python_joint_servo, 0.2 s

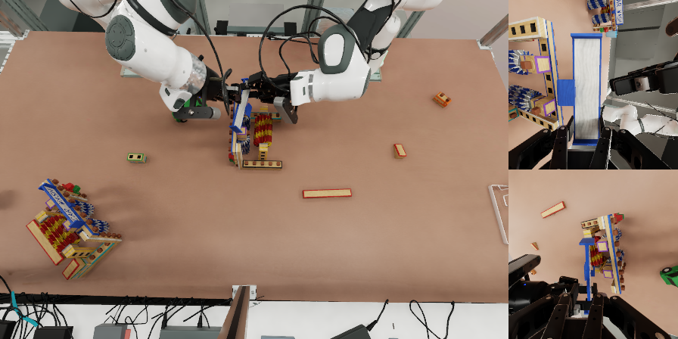R joints 18 11 22 -105 31 118 35, 419 -40 335, -25 46 -85, -23 -88 -41, 28. L joints -6 8 -35 -128 -86 128 31, 356 -7 294, -21 -89 -41, 0 -42 91, 44. Camera 839 24 935, -32 0 -95, -1 100 0
right.servo_j([0.311, 0.186, 0.390, -1.836, 0.534, 2.055, 0.607])
right.gripper.move(0.028)
left.servo_j([-0.106, 0.145, -0.606, -2.229, -1.500, 2.237, 0.546])
left.gripper.move(0.044)

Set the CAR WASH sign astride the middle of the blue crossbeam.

right.gripper.move(0.029)
left.servo_j([-0.107, 0.145, -0.601, -2.230, -1.488, 2.234, 0.543])
left.gripper.move(0.004)
